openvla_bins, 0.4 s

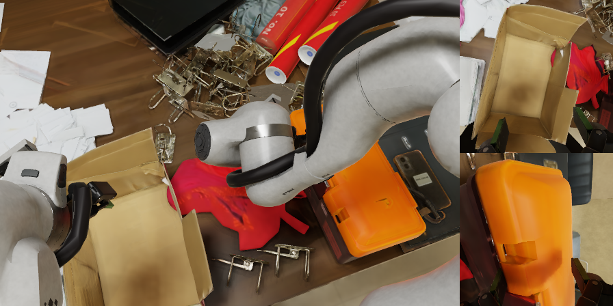R 210 -5 981, 76 4 65, 56 -54 -63, 87. L -236 113 695, 4 16 99, 74 -67 8, 88. Camera 1049, 0 -46 -89

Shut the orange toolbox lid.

123 138 144 129 129 127 254 128 128 128 128 128 128 254
